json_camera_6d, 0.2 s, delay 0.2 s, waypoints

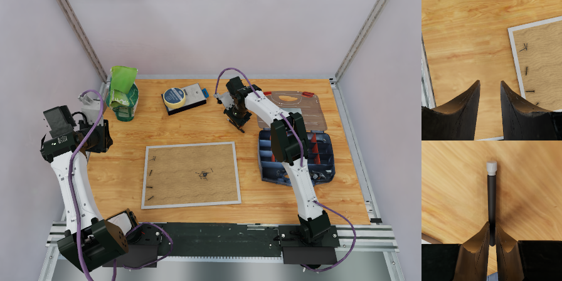R 124 -61 1129, -15 32 94, 71 -62 32, 9. L -345 1 849, 14 -24 96, 98 14 -11, 22. Camera 969, -2 -49 -87
{"right": {"position": [0.124, -0.061, 1.129], "rotation": [-0.685, -0.715, 0.135, 0.714, -0.623, 0.321], "gripper": 0.009}, "left": {"position": [-0.345, 0.001, 0.849], "rotation": [0.111, -0.959, -0.260, 0.984, 0.143, -0.109], "gripper": 0.022}}

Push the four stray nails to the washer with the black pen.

{"right": {"position": [0.123, -0.063, 1.128], "rotation": [-0.687, -0.715, 0.127, 0.709, -0.622, 0.332], "gripper": 0.030}, "left": {"position": [-0.345, 0.001, 0.850], "rotation": [0.110, -0.960, -0.257, 0.984, 0.142, -0.106], "gripper": 0.022}}
